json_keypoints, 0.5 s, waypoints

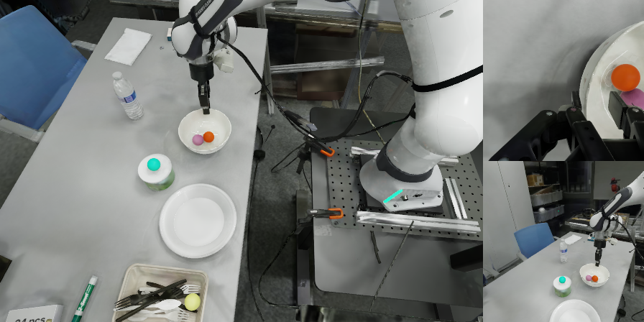R 560 -236 31, -6 32 -94, -13 93 33, 35. Camera 378 403 776, 5 -51 -86, -100 -9 0
{"arm": {"points": [567.0, -275.4, 144.6, 563.3, -262.2, 22.3, 555.9, -210.8, 40.5]}}

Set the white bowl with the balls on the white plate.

{"arm": {"points": [569.8, -273.0, 125.1, 567.7, -263.4, 2.3, 560.4, -210.6, 19.3]}}
